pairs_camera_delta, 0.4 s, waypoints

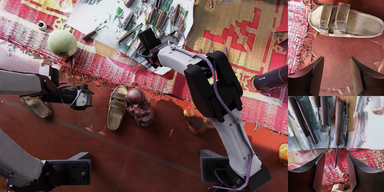R 38 -190 782, 9 -31 95, 69 71 16, 42. L -238 16 704, 75 11 66, -5 99 -11, 50. Camera 835, 1 -15 -99

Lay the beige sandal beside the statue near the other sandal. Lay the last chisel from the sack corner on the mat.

R: position x=-13 y=-7 z=+17 rotation rx=+0.8 ry=+1.8 rz=+1.7 grip=+1 | L: position x=+30 y=+8 z=+16 rotation rx=-1.3 ry=+2.1 rz=+3.7 grip=+1
